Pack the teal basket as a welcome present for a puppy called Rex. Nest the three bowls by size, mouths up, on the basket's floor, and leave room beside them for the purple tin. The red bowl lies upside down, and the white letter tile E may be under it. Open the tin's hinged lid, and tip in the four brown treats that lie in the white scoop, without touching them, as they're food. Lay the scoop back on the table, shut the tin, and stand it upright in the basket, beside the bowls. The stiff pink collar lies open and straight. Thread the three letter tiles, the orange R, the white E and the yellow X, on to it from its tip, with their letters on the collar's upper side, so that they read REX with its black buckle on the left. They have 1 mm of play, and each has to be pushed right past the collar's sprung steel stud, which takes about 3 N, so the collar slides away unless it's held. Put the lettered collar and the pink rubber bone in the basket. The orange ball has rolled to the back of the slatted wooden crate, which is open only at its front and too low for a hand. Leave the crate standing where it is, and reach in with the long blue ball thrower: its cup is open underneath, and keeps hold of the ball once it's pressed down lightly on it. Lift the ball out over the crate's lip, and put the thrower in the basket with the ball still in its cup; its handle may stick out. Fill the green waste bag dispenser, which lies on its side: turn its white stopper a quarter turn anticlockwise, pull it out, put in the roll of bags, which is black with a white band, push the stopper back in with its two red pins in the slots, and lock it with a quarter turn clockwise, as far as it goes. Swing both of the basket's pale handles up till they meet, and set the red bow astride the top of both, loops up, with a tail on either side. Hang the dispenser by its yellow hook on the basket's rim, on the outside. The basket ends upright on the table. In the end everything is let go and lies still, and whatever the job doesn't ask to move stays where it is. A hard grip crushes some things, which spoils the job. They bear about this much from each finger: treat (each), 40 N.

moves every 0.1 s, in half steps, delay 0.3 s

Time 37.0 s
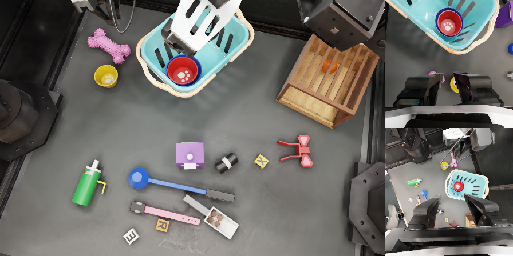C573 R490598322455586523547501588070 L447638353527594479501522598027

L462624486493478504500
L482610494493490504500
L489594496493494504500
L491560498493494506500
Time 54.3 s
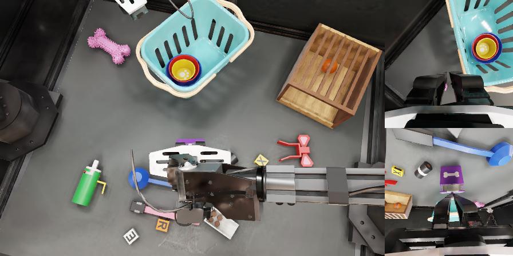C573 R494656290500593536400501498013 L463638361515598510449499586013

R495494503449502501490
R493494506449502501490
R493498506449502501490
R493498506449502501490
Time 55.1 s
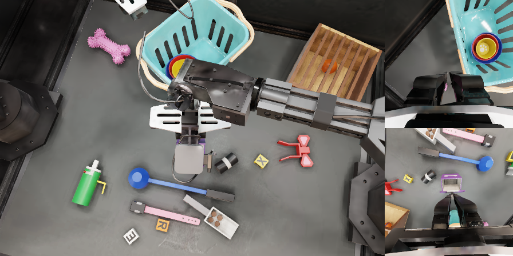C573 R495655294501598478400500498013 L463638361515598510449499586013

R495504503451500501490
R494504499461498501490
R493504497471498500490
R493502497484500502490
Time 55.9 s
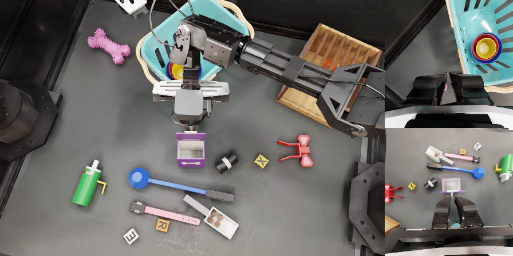C573 R495655297501581441400500499013 L463638361515598510449499586013

R494502493
R496502493
R497502495
R497502497
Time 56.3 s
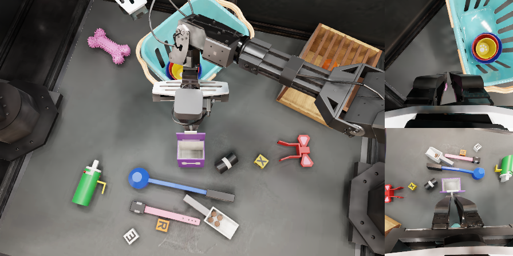C573 R495655297501580440400500499013 L463638361515598510449499586013

R497502495
R497502497
R497502497
R497500497
R497502495
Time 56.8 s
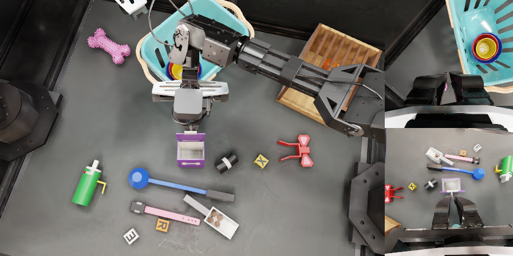C573 R494655297501580440400501499013 L463638361515598510449499586013

R497502497
R499502496
R499502496
R497500497
R499502496
R499502496
R497500497500500502522
R497500497500500502522
R501500494500500500516
R503494497
R502492502
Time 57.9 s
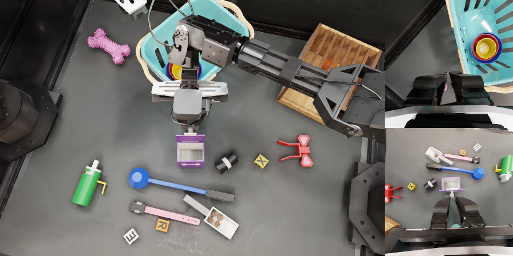C573 R494656297501580440400500499032 L463638361515598510449499586013

R501492504
R501490504
R501490504
R500490502
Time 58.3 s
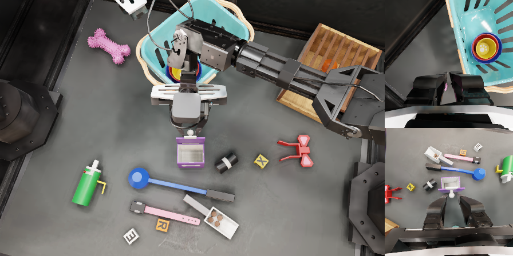C573 R494656296501580440400501499033 L463638361515598510449499586013

R501492504
R500494502
hold
hold
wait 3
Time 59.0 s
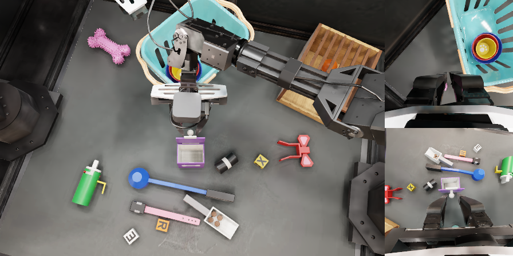C573 R494656296501580440400500499033 L463638361515598510449499586013

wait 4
R500478516
R499456531
R506434536508520492500
R511430530516542482500
R520426514523560476500
R527422502527570475500
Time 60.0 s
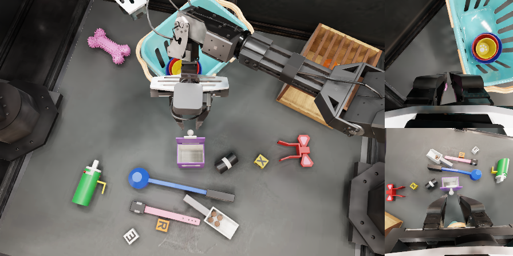C573 R495649299500581441400502502033 L463638361515598510449499586013

R538432494528574479500 L522498481498508502513
R544440488527574482500 L547496463498518502513
R549448483524574487500 L576498428497532505508
R555456481522574489500 L595496405497542507500
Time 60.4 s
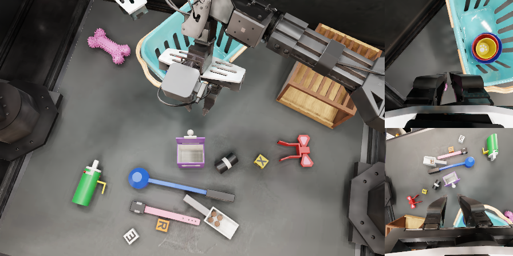C573 R500634302490589456412513546033 L464638361515598510449499586019

R562464482521576493500 L596498390497546507500
R568470483520576498500 L591500383499546506500
R572478484517576502500 L581500377499544506500
R576486483516576507500 L576500372499544506500
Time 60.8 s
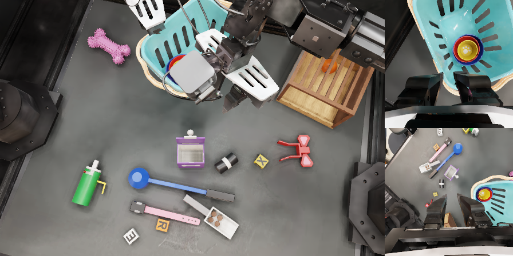C573 R511623300479595477447509584033 L478638347513599506469498595026

R579494486513576511500 L565502369499544506500
R581502486512574516500 L558502366499542506500
R581512486509572521500 L547504362499542506500
R581520486508572525500 L539502356499542504500
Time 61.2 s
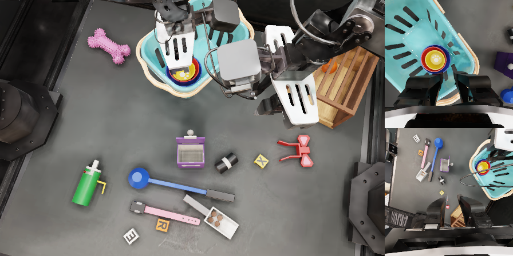C573 R526616297468595499496500600033 L492638327510599503494498600026

R561526490505554521500 L529504354499540504500
R540526495504536516500 L522506354499540504500
R515528501501516504500 L512506354501540504500
R498524502 L504506354501540506500
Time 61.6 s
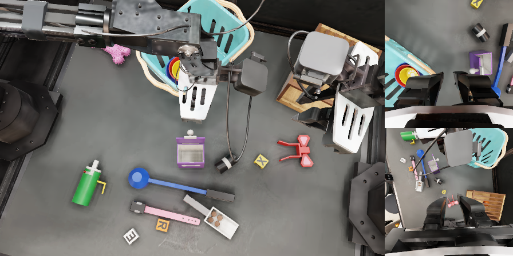C573 R541615294456588520541499591033 L499639303506600501518498598026

R490522502 L493510350501540504500
R488520503 L483518350501540504500
R486520503 L482534373501534504500
R486520503 L480548394501528504500
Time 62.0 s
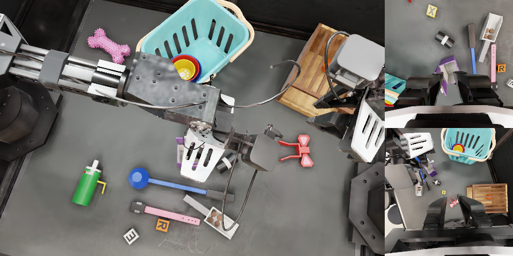C573 R545616294454585524548501588033 L501642278503600501541498591026

R491516504 L490572437500518500500
R494510501 L496594464498510498500
R498504502 L496588484
L494572493
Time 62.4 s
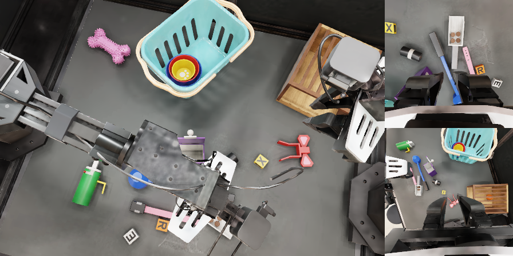C573 R544618294456586524547500588033 L498651259501600501556498583026

L495538497
L495516495
L493504495
L493498495
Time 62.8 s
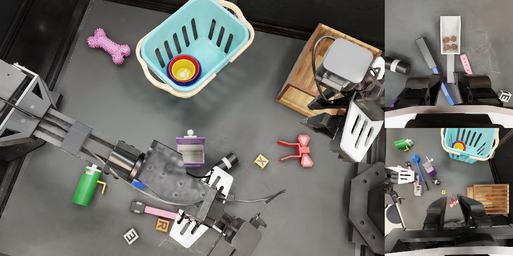C573 R543619294456587523547500588033 L499664258501600501557499582026

L493498495
L493500495
L495498497
L497496497
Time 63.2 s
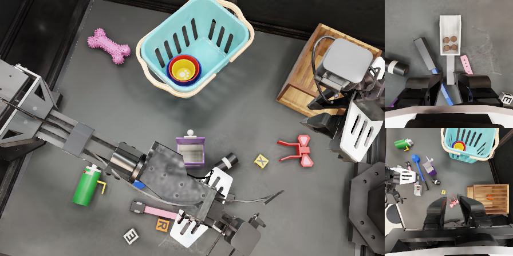C573 R543619294456587523547500588033 L498665258501600501557499582026

L499494496
L499494496
L499494496
L500496498
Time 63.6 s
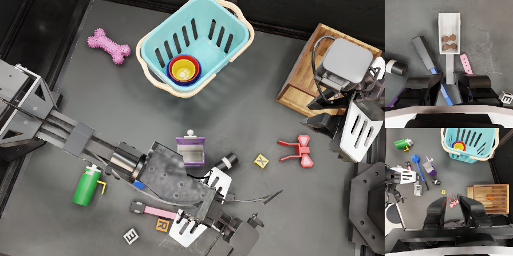C573 R543619294456587523547500588033 L498665258501600501557499582026

L502494498
L500496500
L500496500
L500496500
L502494502
L502496502
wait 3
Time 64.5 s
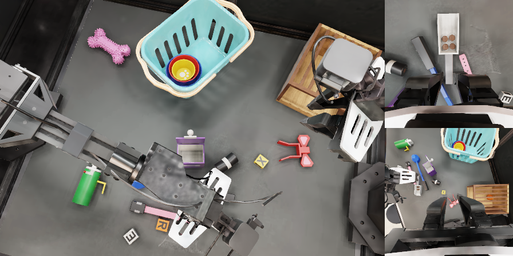C573 R543619294456587523547500588033 L498665258501600500558499582026

L498528502
L501554504500498500500
L499558504
L497554505
L497548507
L495548507503498505500
L497540507
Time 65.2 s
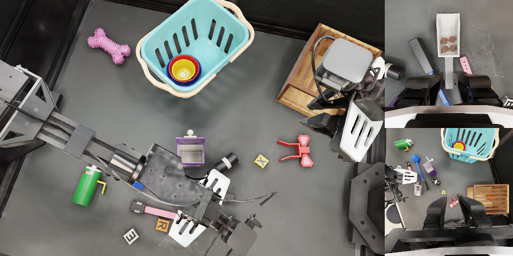C573 R543619294456587523547500588033 L498670258503600499558499582026

L495532505
L497526507
L495524507
L495524507
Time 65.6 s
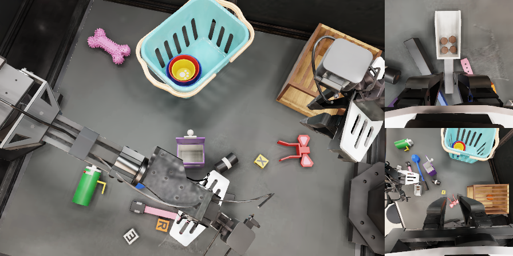C573 R543619294456587523547500588033 L498673258502600500558499582026

L495524505
L497518505
L498510502
L500506502
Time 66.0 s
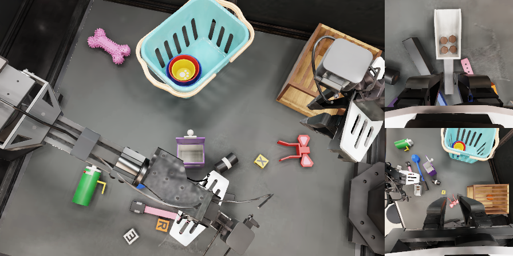C573 R543619294456587523547500588033 L498674258501600500558499582026

L500504502
hold
hold
hold
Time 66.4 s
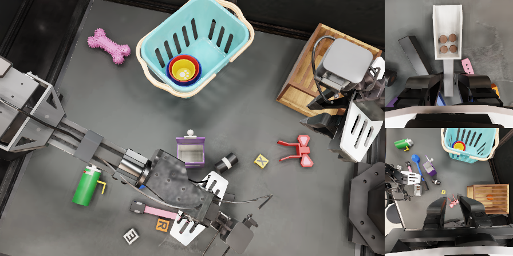C573 R543619294456587523547500588033 L498676258500600501557499582026

hold
L500498500500500500480
L500500500500500500480
L500500500500500500489
L500500502500500500492
L500498500500500500492
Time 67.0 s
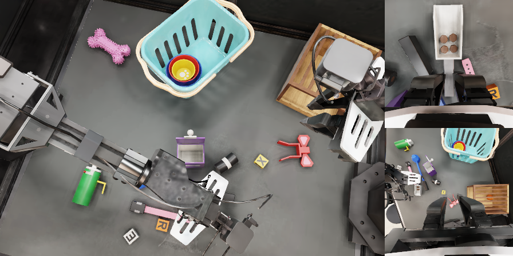C573 R543619294456587523547500588033 L498676258500600501557499582015

L500500502500500500492
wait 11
L500482500
L500464498
L500440500
L503416495
L503410495497488495490
L499416494499474494490
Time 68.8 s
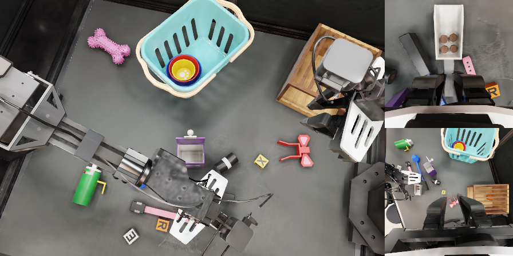C573 R543619294456587523547500588033 L496674259498600502557500582015

L491428496499454494490
L483434496499442494490
L478440495499438494490
L474450495499438496490
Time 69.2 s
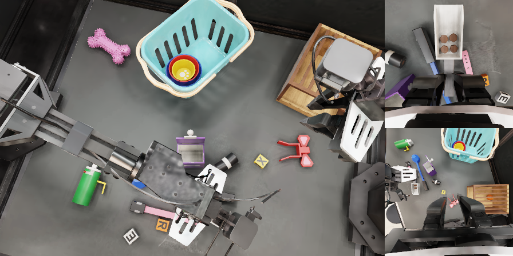C573 R543619294456587523547500588033 L496663260498600502542499591015

L470460496500440498490
L470464494500442498490
L470470494500442498490
L470474494499442496490
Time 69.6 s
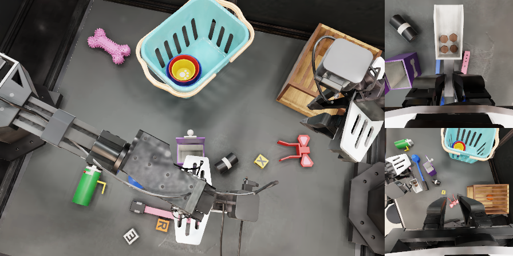C573 R543619294456587523547500588033 L493656261499600501501499600015

L470484492499440496490
L472488492500440498490
L472494494500442498490
L470498496500442498490
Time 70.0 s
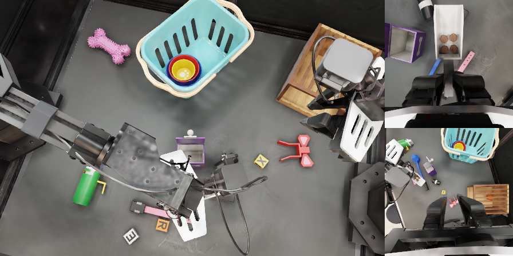C573 R543619294456587523547500588033 L488654262499600501461499592015

L470502494500440498490
L470504494500440498490
L476502495500456498490
L480498494500470498490
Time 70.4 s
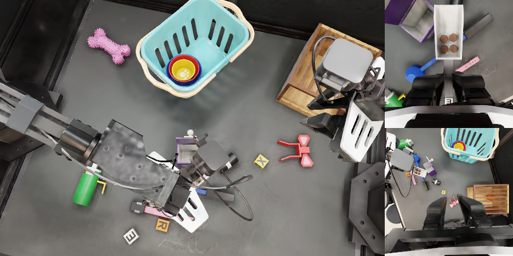C573 R543619294456587523547500588033 L484655262499600500427499568015

L486496493500486500490
L490494490
L492494490
L494494493
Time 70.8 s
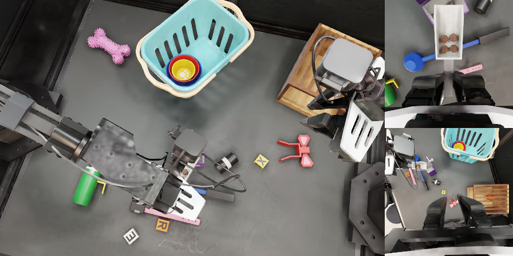C573 R543619294456587523547500588033 L481656263500600500413500549015

L494494493
L492494494
L495494495
L497496497
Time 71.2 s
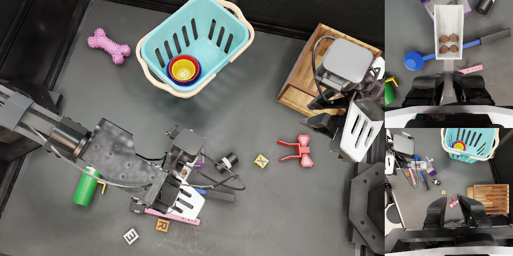C573 R543619294456587523547500588033 L481656262500600500413500549015

hold
hold
hold
L500492500491500504490
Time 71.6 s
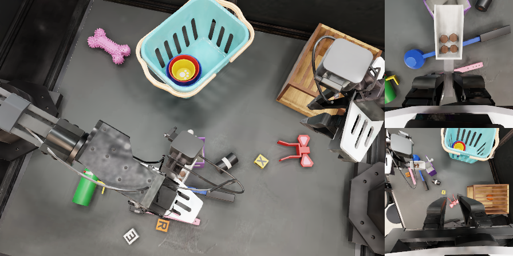C573 R543619294456587523547500588033 L481656262500600500413500550015

L500486502480500511490
L504476507467498518490
L511468514458496522490
L513466513456496522490
L515466511458496522490
L514474509464496520490
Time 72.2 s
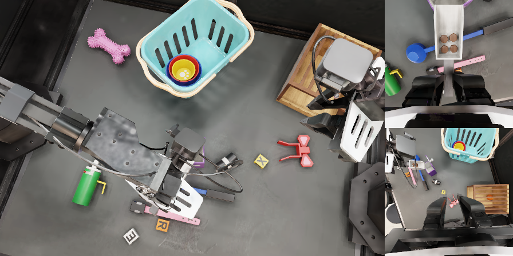C573 R543619294456587523547500588033 L479653262489598484414499551015

L512482508466498520490
L512486510469498519490
L513486511471498517490
L515486513471498517490
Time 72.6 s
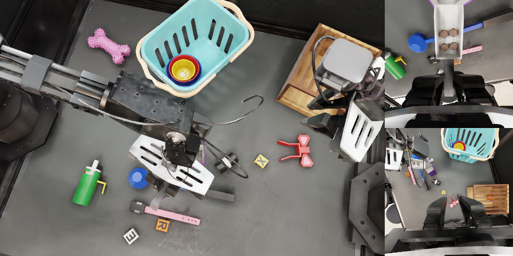C573 R543619294456587523547500588033 L480647264479590462413500550015

L516488515471498517490
L518484516471498517490
L517484519471498515490
L516486517471500515490
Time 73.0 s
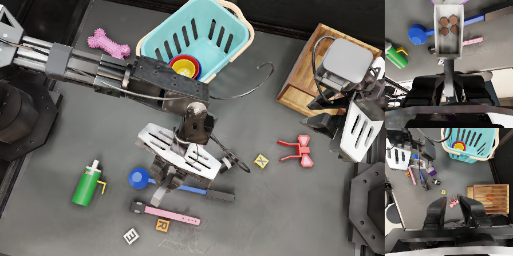C573 R543619294456587523547500588033 L481643265470580448413499549015

L518486518471498515490
L519486520469498517490
L519486522469498517490
L517486523469500515490
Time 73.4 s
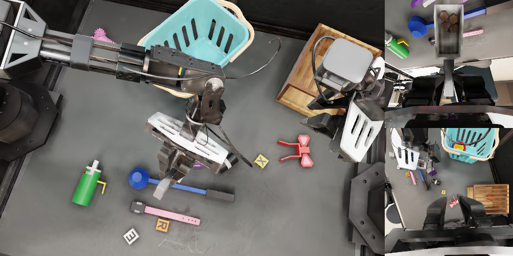C573 R543619294456587523547500588033 L483640268463568437413499550015

L517486521469500515490
L514490515479498509490
L510496508489498505490
L509500504494498501490
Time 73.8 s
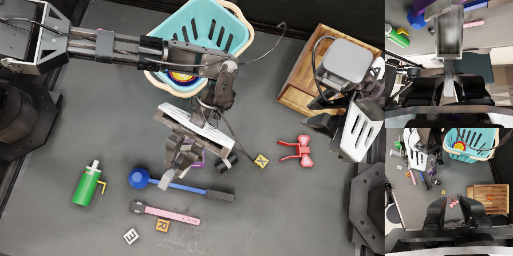C573 R543619294456587523547500588033 L485637271457553427413499550015

L507502503
L507504503
L507504503
L505502503
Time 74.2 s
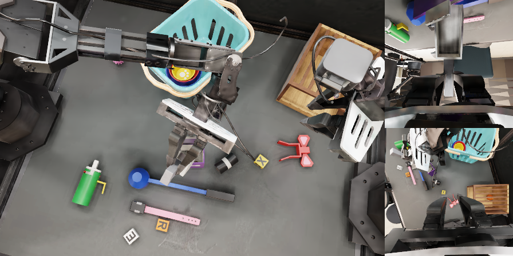C573 R543619294456587523547500588033 L486636272456550425413499550015

L505500503
hold
hold
hold
